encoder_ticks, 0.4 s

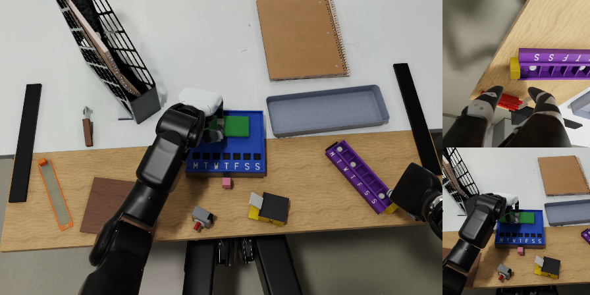R joints -58 -71 80 -30 -47 21 46, 382 -322 64, 26 -23 -94, 79 61 7, 31, tips 8 46 210, 14 92 203, -3 54 137, -25 64 135, -47 75 135. L joints -54 7 -18 26 71 6 -53, 570 51 58, 2 -47 -88, 100 0 2, 14, tips 9 59 193, 17 127 184, 25 88 133, 47 95 126, 69 106 120. Camera 119 51 891, 42 0 -91, -1 -100 0
1385,1236,2957,1708,1510,2290,2575,31,8,46,210,14,92,203,-3,54,137,-25,64,135,-47,75,135,1430,2125,1841,2349,2851,2113,1449,14,9,59,193,17,127,184,25,88,133,47,95,126,69,106,120

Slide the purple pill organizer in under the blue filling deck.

1440,1263,2884,1718,1507,2282,2623,38,8,47,210,14,92,203,-3,54,137,-25,64,135,-47,75,135,1430,2125,1843,2349,2852,2112,1448,0,9,58,193,17,127,184,25,88,133,47,95,126,69,106,120
